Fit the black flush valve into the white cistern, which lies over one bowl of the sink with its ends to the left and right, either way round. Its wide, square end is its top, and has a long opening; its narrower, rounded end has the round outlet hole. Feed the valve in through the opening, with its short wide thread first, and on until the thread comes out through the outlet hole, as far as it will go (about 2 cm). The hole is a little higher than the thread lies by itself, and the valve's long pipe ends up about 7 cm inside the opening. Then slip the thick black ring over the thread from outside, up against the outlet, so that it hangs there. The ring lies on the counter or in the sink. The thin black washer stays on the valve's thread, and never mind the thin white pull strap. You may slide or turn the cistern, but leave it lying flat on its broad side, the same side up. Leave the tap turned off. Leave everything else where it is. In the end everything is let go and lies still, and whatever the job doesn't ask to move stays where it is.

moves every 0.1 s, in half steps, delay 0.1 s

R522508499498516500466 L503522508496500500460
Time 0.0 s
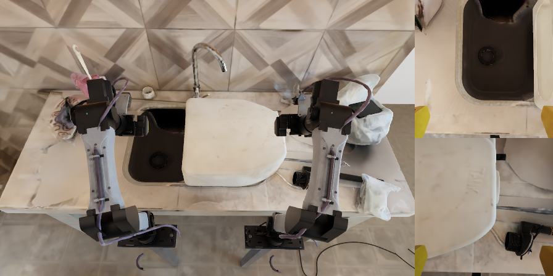C557 R572666368499588547600501499094 L436664368500587549600501499094

R542514499498534502466 L504546518494500499460
R556516499498544502484 L507570525490502499473
R562512498500548502500 L509582527486500498490
R552508498500542502500 L509574525486500500495
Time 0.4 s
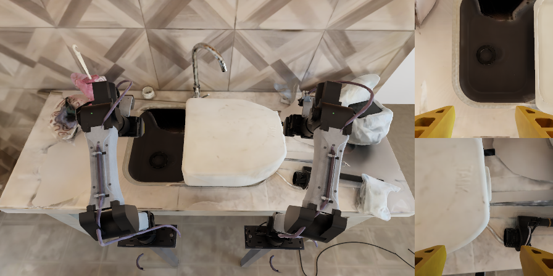C557 R578669368505589545599502486061 L437671371501588547600500498048

R552508498500542502500 L507576525486498500500
R554508499500542500500 L507578525488498499500
R552508500500540500500 L507572521488498499500
R554508497500540500500 L507576521486500500500
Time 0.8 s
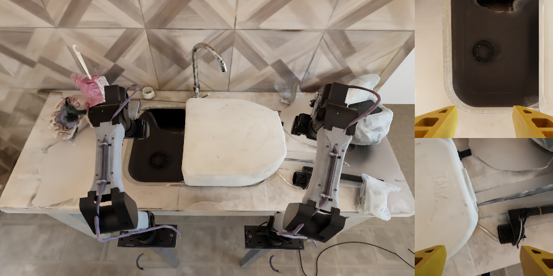C557 R585670367513590543594502466061 L438683376502591541600499497045

R556506497502542500500 L507580525486500502500
R552506496502540500500 L507574521488500501500
R554508495500542500500 L508578519486498502500
R556508495500544500500 L509580521488498501500
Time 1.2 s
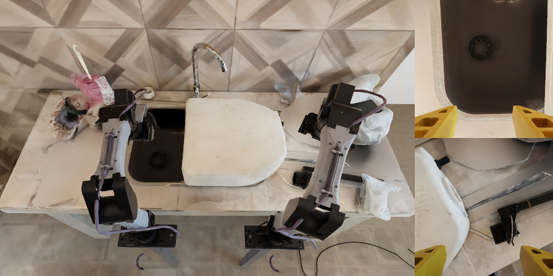C557 R593671366521590539586502449061 L439695380503594535600498496045

R554506497502540498500 L506576517488498501500
R554504497504540498500 L506580515488498501500
R558504497504544498500 L506580519490498501500
R554506495502540498500 L508574517490500501500
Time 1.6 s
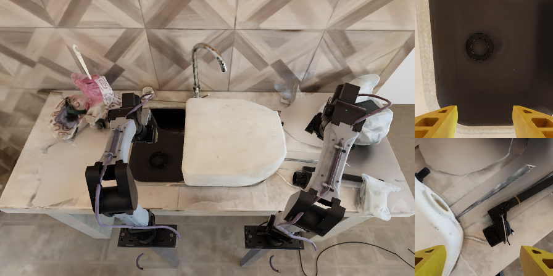C557 R600674365527590533575502433061 L441706384503595531600498496045

R556508497502542498500 L510580515488500501500
R558508499504544498500 L510582519490498501500
R554506499504540498500 L508576515490498501500
R554508499504542498500 L507580511488498501500
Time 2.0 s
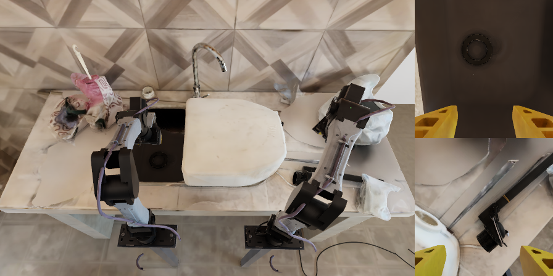C557 R608677365532591525560501420061 L442719388504596527600497496045

R558510499503544496500 L508582517492498503500
R555506501505540495500 L510578515492500503500
R556512499505542495500 L509582509490498503500
R558516499505544495500 L507584511492498503500
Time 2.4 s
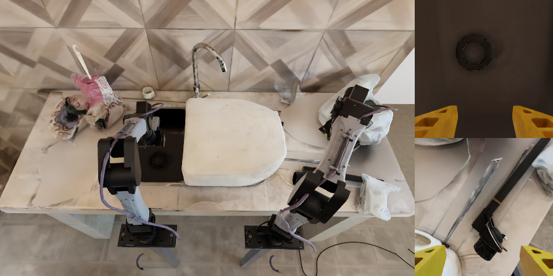C557 R615682364535592517544500410061 L443730392503597524600498496045

R554516499503542496500 L507578509492498503500
R554526497503542496500 L507582505492498503500
R556530499503544494500 L509586509494498503500
R552528496503542494500 L507578505494498503500
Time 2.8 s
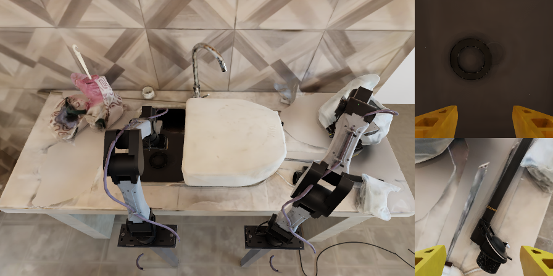C557 R622686364538592510526500403061 L445742396503597523600498496045

R549544490500544496500 L508584499492498503500
R551550490500544496500 L506584503494498503500
R547550488500542496500 L506580501494500503500
R539550487500536496500 L505570495492500503500
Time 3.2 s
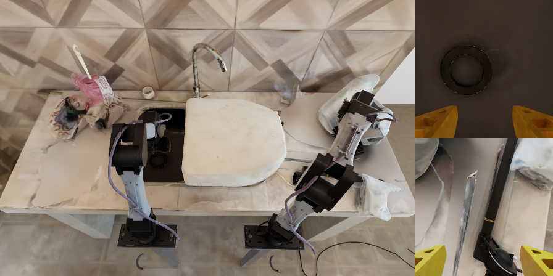C557 R629694364540592502507500400061 L446755399503597522600498497045

R531544488500528496500 L504554498
R527538489500522496500 L502544500
R523532489500518496500 L502536502
R521528489498516496500 L502530504
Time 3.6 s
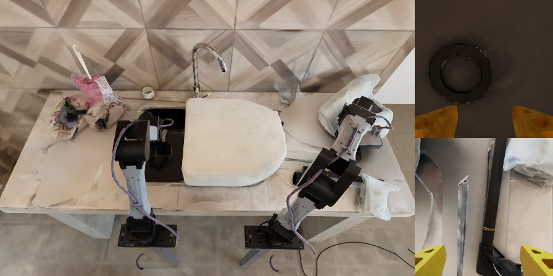C557 R632701363540592497494500400061 L446763398503598520600498496045

R519522492498514496500 L502526504
R519520492498514496500 L500524504
R517520492500512496500 L501520506
R517520492500512496500 L501520506
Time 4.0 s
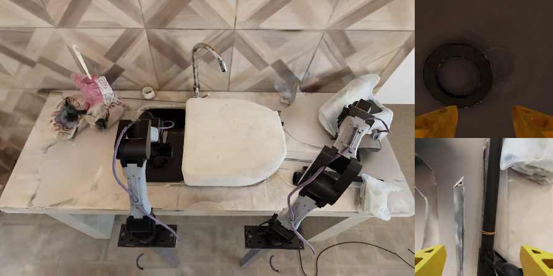C557 R633704362540592495490499401061 L446766398503598519600498496045

R517520492498512496500 L501520508
R515514492498510496500 L501516508
R515508492498508496500 L501510508
R513504494500506496500 L501504510
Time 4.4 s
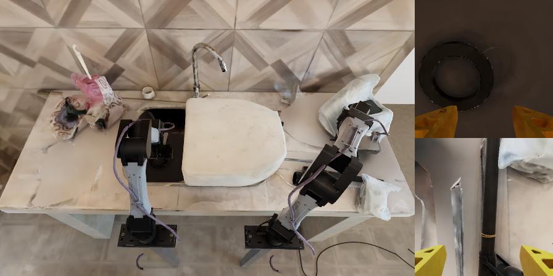C557 R634707362539592494487499401061 L446769398503598518600498496045

R513502494500504496500 L501504510
R513502494500504496500 L501504510
R511502495 L501504510
R509502495 L501504508
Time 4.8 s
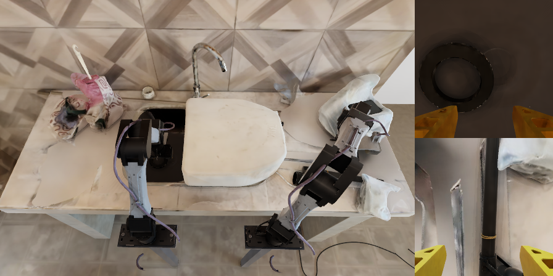C557 R635707362540592494486499401061 L446769398502598519600498496045

R506502497 L501502506
R504502498
hold
hold
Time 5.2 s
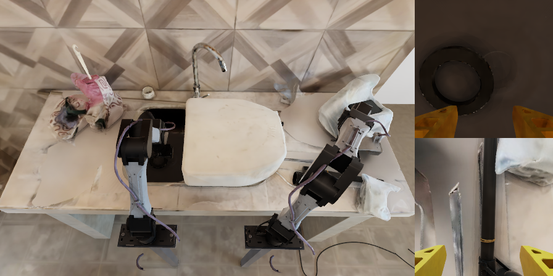C557 R636707361541591493485499401061 L446769399501598519600499497045

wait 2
R498530498 L500512500
R498560496 L502524500
R493580491498502502500 L502534496
R493558491 L503526494
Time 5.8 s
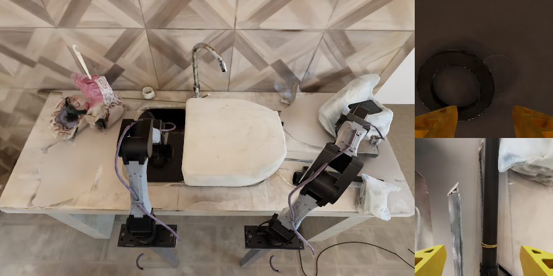C557 R636713361542591494484500401061 L447772400501598520600499497045

R495560491 L502526496
R497564494 L502528500
R495576491498502502500 L502532498
R493562491 L502526496
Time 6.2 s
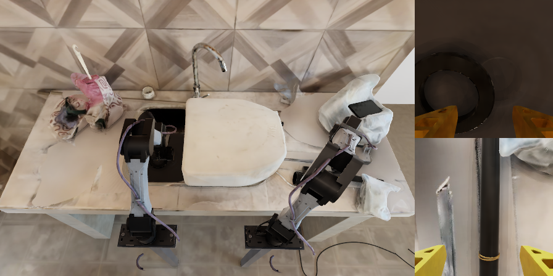C557 R636725361542591494483501401061 L447777400501598520600499497045

R497550492 L500520500
R502540498 L500516504
R502538496 L500516504
R500536496 L500514500
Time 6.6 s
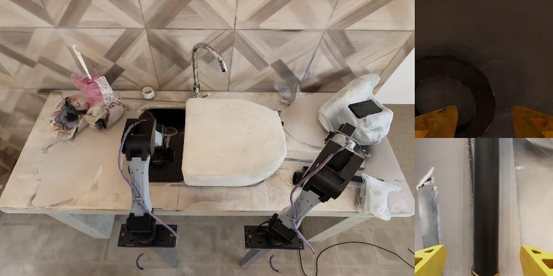C557 R635734360541591493482500402061 L447780400501598520600499497045

R500528496 L500512498
R502522498 L500510500
R502518498 L500508500
R500518500 L500508500
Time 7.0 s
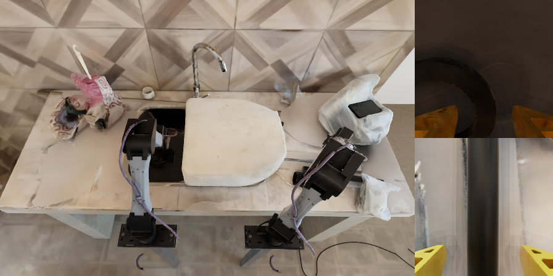C557 R636739359541591492482500402061 L447782400501598520600499497045

R500518500 L500506500
R500518500 L500508500
R500512500 L500506498
R498506500 L500504498
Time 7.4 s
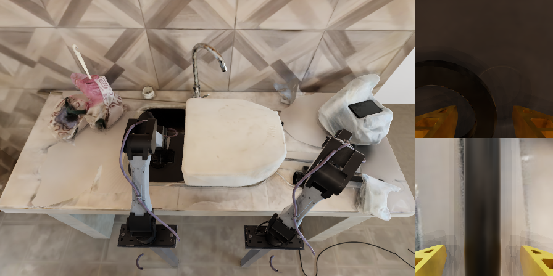C557 R636742359541591492481500402061 L447783401501598520600499497045

hold
hold
hold
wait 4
R498500500500500500460 L500502498500500500462
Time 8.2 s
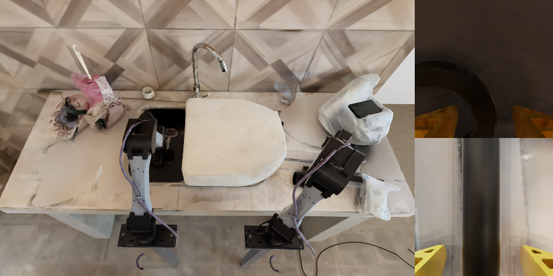C557 R636743359541591492482499402061 L447783401501598520600499497045

R498500500500500500460 L500502498500500500462
R500500502500500500473 L502502496500500500484
R500500502500500500486 L502502496498500500491
R500500502500500500487 L502502496498500500491
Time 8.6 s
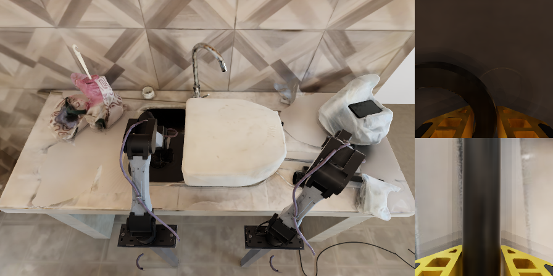C557 R636743359541591492482499402027 L447783401501598520600500497017

R500500502500500500487 L502502496498500500491
R496496500500498500490 L501472490
R490490501500494500490 L500442484
R488488501500492500490 L502414482
R488488499500494500490 L502414500506500499490
R484480500500488500490 L501404508514500498490
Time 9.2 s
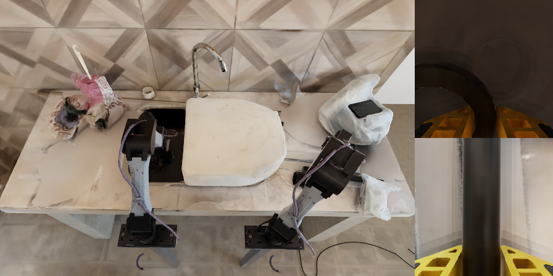C557 R636743359541591492482499402027 L447779396501599514600500497017

R476474499500480500490 L502406486510500499490
R472466503500476500490 L504400467
R479466509504480500490 L502418484508500499490
R478458515506474499490 L504420481510500499490
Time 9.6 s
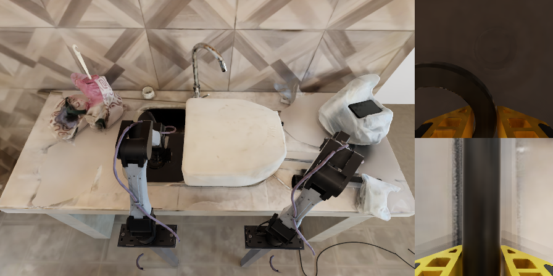C557 R633742357540591492489496401027 L447768392501599516600500497017

R475452513506470497490 L502422466508500499490
R472444516508464497490 L504412451
R480450517507470495490 L503426473508500499490
R476450517505470495490 L503428473510500499490
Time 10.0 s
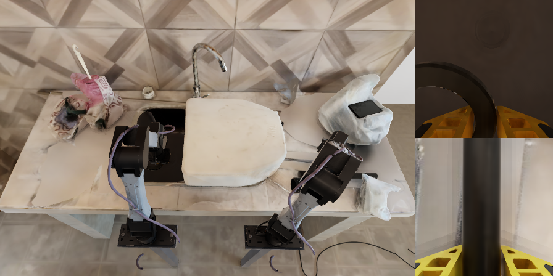C557 R629739357540592498502497400027 L448758386501599517600500497017

R470450516506468497490 L501430458508500499490
R464444517506464497490 L501420443506500499490
R473450513506472497490 L502434468508500499490
R471452512506470497490 L504438465510500501490
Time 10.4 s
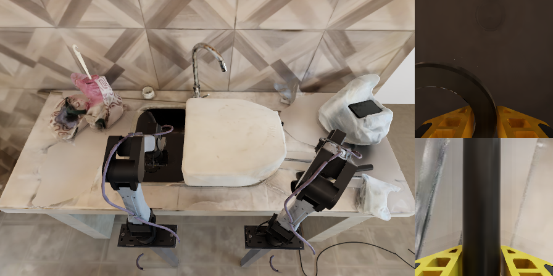C557 R625734359540592504516497401027 L448748379501598518600500497017

R465450510506468499490 L504442447508500501490
R457444509506462499490 L504432433506500501490
R467450514508470497490 L501444460508500501490
R465452512506470497490 L505452457508500501490
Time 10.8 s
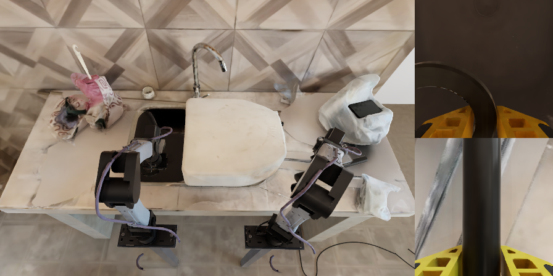C557 R620729359538592510530498405027 L449740371501598520600499496017

R459452509504468498490 L507458439
R453446510504464500490 L509452422506500501490
R465450512508472497490 L506460453510498501490
R463450513508470497490 L512470450508498501490
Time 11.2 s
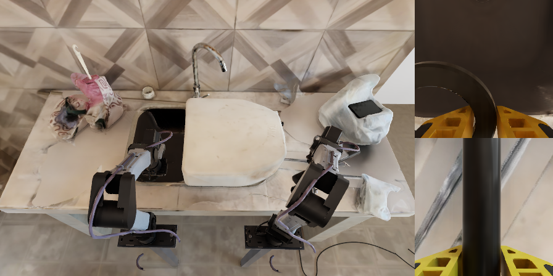C557 R614724360536592515544497410027 L451733361502598521600499495017

R459448511506468497490 L518478435
R449442512506464499490 L524476418
R463450515508472499490 L514480450504494502490
R462446517510470497490 L521498455502492502490
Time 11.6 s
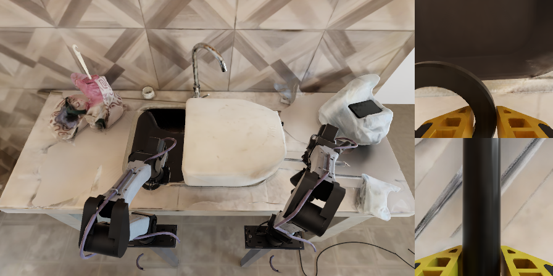C557 R608720360532593519556497417027 L455729350502598522600499493017

R458440519512466497490 L532516448498492502490
R450430520512462497490 L538522433496492500490
R442422523514458498490 L526536450500488500490
R433416526514452498490 L514548468502486500490
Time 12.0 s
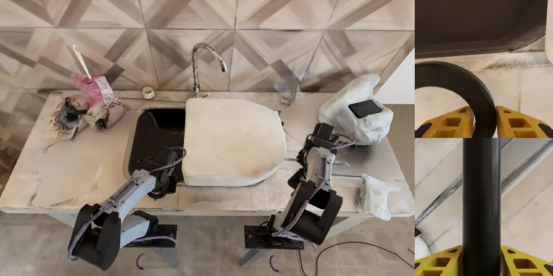C557 R600717359528594522569497427027 L462732342502598519600499491017

R449422530516462496490 L504540481502486502490
R447420531518460496490 L496532486500490502490
R439422526516458498490 L493528493502492502490
R448428522516464498490 L491522495
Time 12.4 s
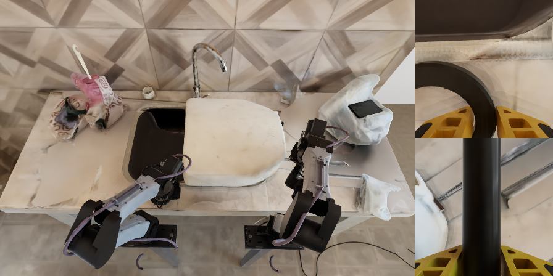C557 R591711361522594527582497443027 L464739339502598519600499495017

R443426525516462498490 L491512495
R432426522514456498490 L492504497
R444434521514464500490 L494502499
R440432523518462500490 L494502499
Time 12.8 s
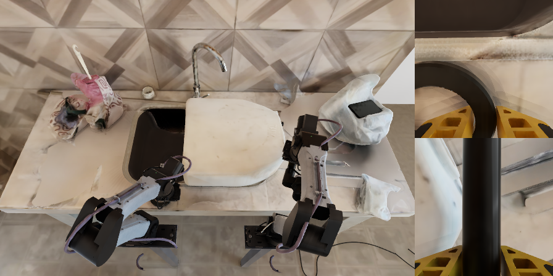C557 R581705362515594531592498461027 L464741338502598519600499497017

R430432521516458500490 L494500499
R442438517514464500490 L494500501
R438438518516462502490 L496498502502500502526
R428440517514458502490 L498498502502500500526
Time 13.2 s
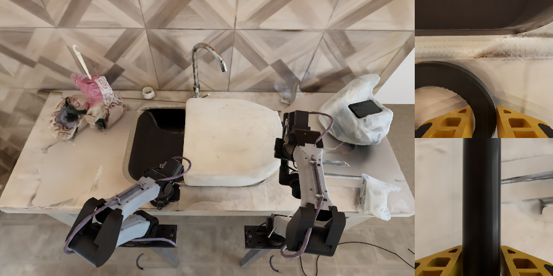C557 R572702364509594533598499479027 L463741338500598519600500497021

R439444515514466502490 L500498502502500500516
R436446518515464504490
R426452517512458503490
R419454516510454503490 L497472494498496496500
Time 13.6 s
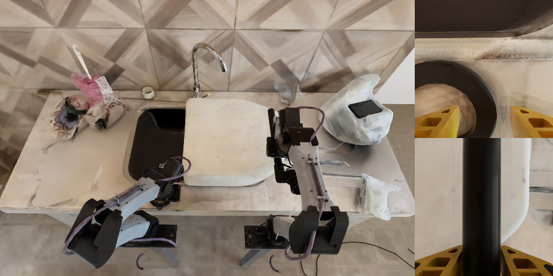C557 R562698365502593536600499497027 L463741338500598520600500497041

R423460515511456505490 L495442491495490495500
R431462514509460505490 L500414498497486490500
R423464515509456505490 L507404509500476480500
R411462517509450507490 L502406502495466472500
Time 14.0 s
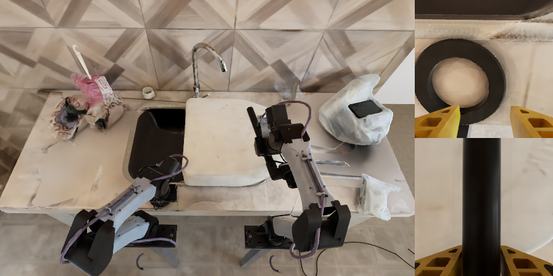C557 R551697367494593535598499519027 L460733335498599516600502501041

R405466516509446507490 L502418496492460469500
R403466518509444507490 L508426497492460467500
R405466518511444507490 L512430501492460467500
R405466518511444509490 L514432502490458467500
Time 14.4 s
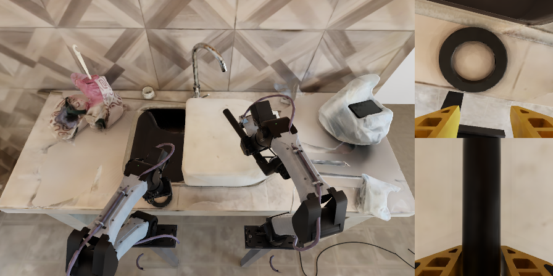C557 R538697368485594531590500544027 L457721333505599511597493523041

R405468518511444511490 L515430508490458467528
R405468518511442511490 L517430510490456467528
R407470515509442511490 L518430518490456469514
R409472515509442511490 L519430522488456469500
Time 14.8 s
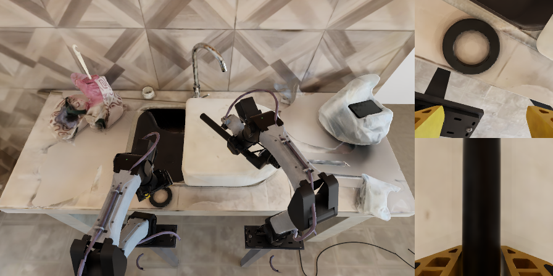C557 R525698370476594524574501567027 L456711332515599509588483545069

R413474515509440511490 L518430528488454469500
R417476512509440511490 L518432534488454471500
R421476510510440513490 L519434540488454471500
R424478505508440513490 L519434544486452469500
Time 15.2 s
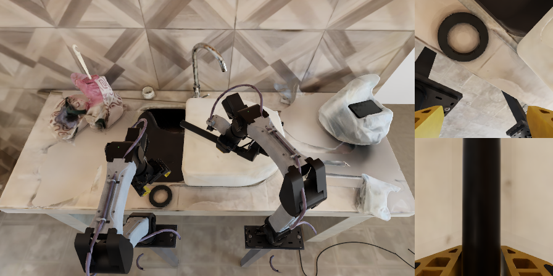C557 R514700372470594516553502585027 L456702336523597506573478565069

R432482502508442513490 L516438550486452469500
R436484502507442511490 L517440554486452469500
R446488501507450511490 L515442561486452469500
R452488502508458513490 L516444565486452467500
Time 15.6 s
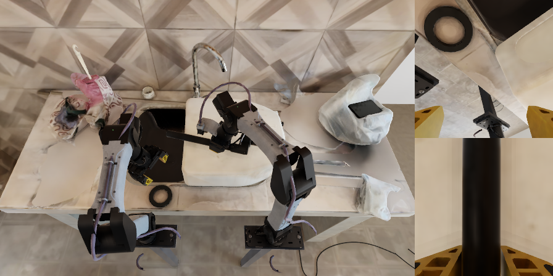C557 R506704372466594506529504596027 L457694344532595505553477582069

R464490500508472513490 L515450573484452468500
R470488502508482513490 L513454573486456467500
R476486501505488511490 L513464557489466473500
R479490496503492510490 L512474549491474477500
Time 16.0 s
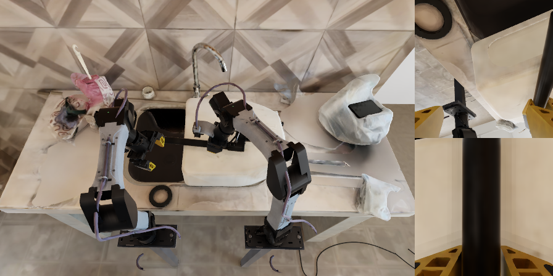C557 R503706373464593504517502599027 L457689354541591507531479593069

R481494494501494510490 L512478545494480481500
R483494492499494508490 L509482543494484483500
R484494488499494508490 L507484537496486484500
R485492490499494508490 L506484534496488486500
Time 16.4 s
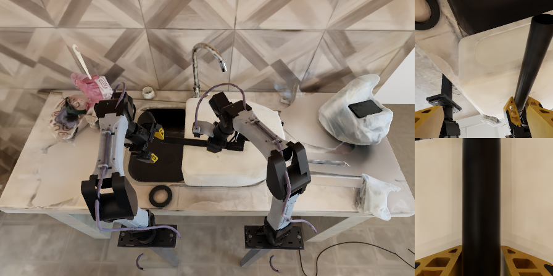C557 R502707373463593505516501599027 L458688360545589507522481596069

R485492490499496508490 L506484530498488486500
R487492490499496508490 L508486529498490486500
R487492490499496506490 L505486528499490488500
R489494489499496506490 L506486530499492488500
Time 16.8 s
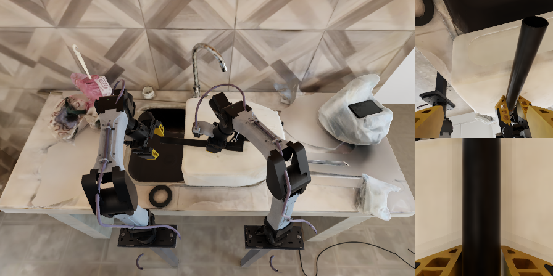C557 R502707374462593505516501599027 L458688363547588507518483597069

R489494489499496506490 L505486528501492488500
R489494489499496506490 L505486522501494490500
R491492489498496504490 L506486517501494490500
R491492489498496504490 L506486515501496490500
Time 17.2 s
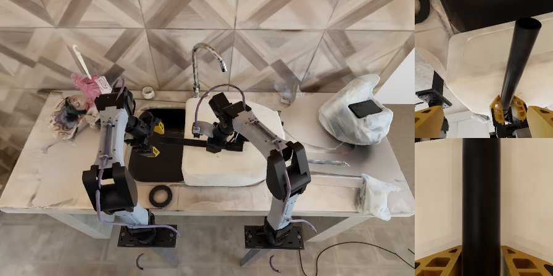C557 R502707374462592505516501599027 L458687365548588507516484597069

R491492489498496504490 L506488513501496490500
R491492489498496504490 L506488513501496492500
R491492489498496504490 L505488511501496492500
R493492491 L503492510501498492500
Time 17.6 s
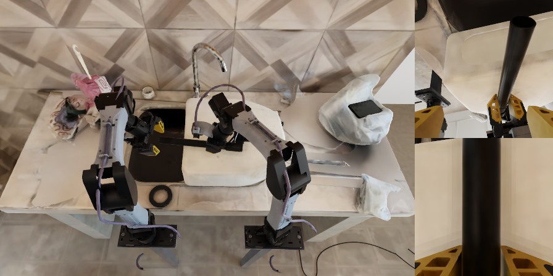C557 R501707373462592504515502599027 L458687366548587508515483598069

R495492495 L502494504501498494500
R498492496
R498492498
R500494500
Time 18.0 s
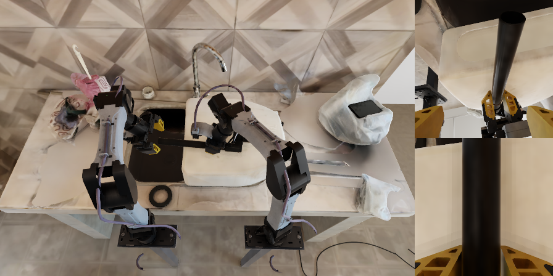C557 R500707372461592503514503599027 L459686367551586509513482598069

R500494500
R500494500
R500494500
R500494502
R500494502
R500494502
R500494502
R500494502
R500494502502500502525
R500494502502500502525
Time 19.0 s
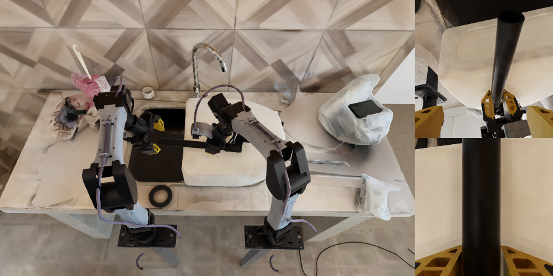C557 R500707372460592503514503599030 L459686367551585509513482598069

R500496502502500502516
R500504502
R500508502
R500508502
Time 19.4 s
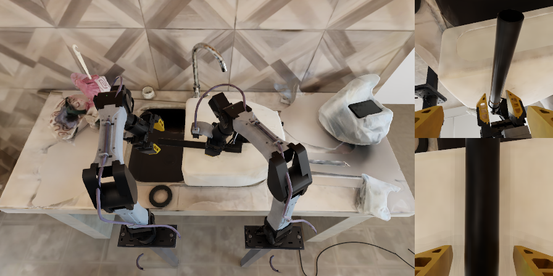C557 R500705372460591504513502599050 L459686367551585509513482598069

R501480492500502498500
R502452482503504496500
R503424477507506495500
R496410468518512498528
R495416456522516497528
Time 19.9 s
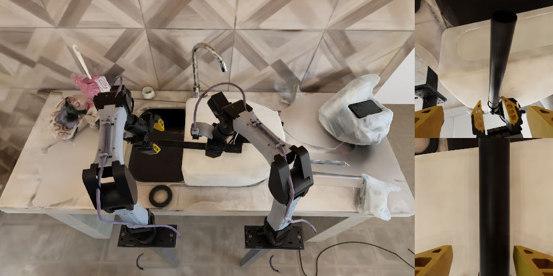C557 R501700368462592503513502599057 L459686367551585509513482598069

R498440452517518494513
R505470443513526492517 L500504504
R510496434513532488517 L503508506
R512506434513534490508 L503510508
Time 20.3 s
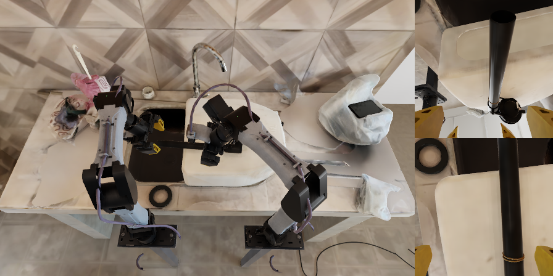C557 R498689358461591516517490598090 L459686367551585509513482598069

R515516438515538494500 L505512509
R517532442516542496500 L507514509
R521544439516544496500 L507518509
R522554449514544498500 L507520509
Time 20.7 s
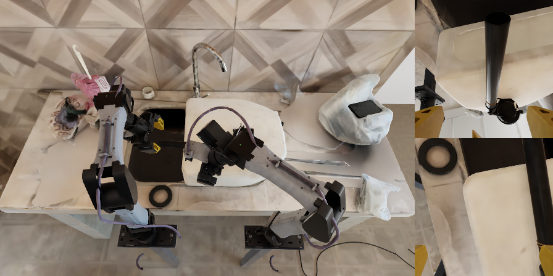C557 R498690344463589527526483595094 L459686368551585511512480597069

R523562459516544500500 L509522509494502501500
R522568463516544502500 L511526509492502501500
R520548483512538501500 L511526507492502499500
R517548490511536505500 L509528509492502499500
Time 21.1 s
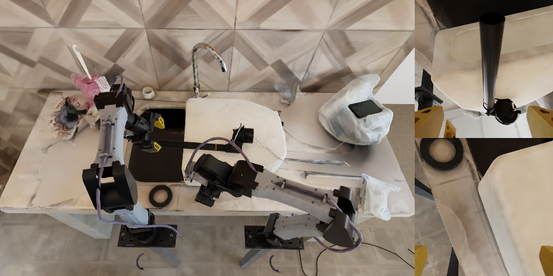C557 R498700333465586536538477590094 L459686369551585512512479597069

R509554489513534510500 L509530509492502499500
R509574473513532510500 L511532509492502499500
R512554486511528505500 L511532507490502499500
R500550496507526509500 L513532506490502499500
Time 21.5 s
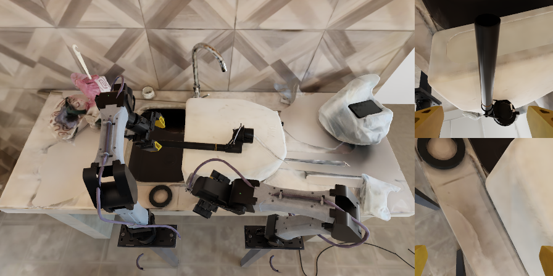C557 R498709327464583543547476585094 L459686370551585513511479597069

R479550496506524519500 L511532509490502499500
R474568487502520518500 L513534508492502499500
R467572492497516512500 L511534509492502499500
R454562502495514513500 L513534506490502499500
